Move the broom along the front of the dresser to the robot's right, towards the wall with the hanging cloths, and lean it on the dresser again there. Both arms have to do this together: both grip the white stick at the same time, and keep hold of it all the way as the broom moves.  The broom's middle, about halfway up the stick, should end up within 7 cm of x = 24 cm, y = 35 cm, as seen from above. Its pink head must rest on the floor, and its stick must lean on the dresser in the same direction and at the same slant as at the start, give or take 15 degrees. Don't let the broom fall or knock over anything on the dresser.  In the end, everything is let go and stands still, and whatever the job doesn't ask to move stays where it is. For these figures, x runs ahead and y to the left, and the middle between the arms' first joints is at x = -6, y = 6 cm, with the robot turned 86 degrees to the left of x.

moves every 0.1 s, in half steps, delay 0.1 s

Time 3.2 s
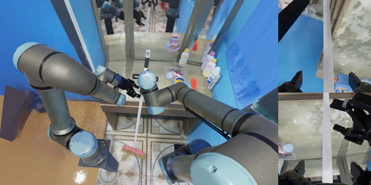C556 R508674393501574567401492510087 L503709385579561491491525596087

R500528522500500498478 L526522495498498500478
R500514510500500500460 L514512497498500500460
R501508508500500500460 L506508499500500500460
R501502504500500500460 L502502500500500500460
R500504502500500500460 L502502500500500500460
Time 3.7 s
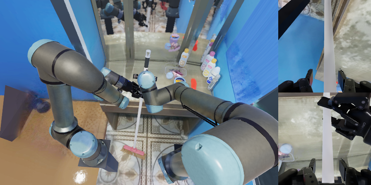C556 R508679397502574567401493510041 L508712385579561491490526596044

R500500500500500500467 L500502498500500500464
R500500500500500500475 L500502500500500500474
R500500498500500500475 L500500498500500500474
R500500500500500500475 L502502498500500500474
R499492496 L501492496
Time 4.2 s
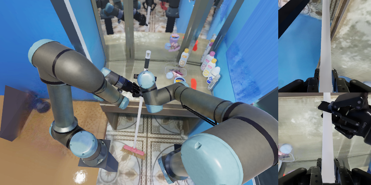C556 R508679398502574567401493511025 L508712385579561491490526596026

R499482494 L501482494
R504470489 L504470489
R508464488 L508464486
R526466487 L526466485
R541472488 L540472486
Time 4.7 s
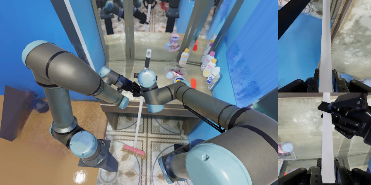C556 R509674395502574567401493510025 L509708383579561491490526596026

R570484491 L569484489
R586492492 L586492490
R612498491 L612498489
R622500489 L624500487
R632500489 L632500485
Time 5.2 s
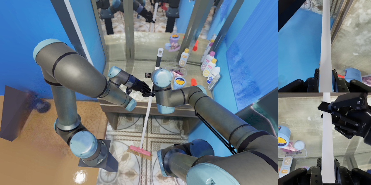C556 R527672393502574567401493510025 L527705381579561492490526596026

R630500490 L630500486
R630500490 L630500486
R630500488 L630500486
R630500488 L630500486
R630498488 L630500486
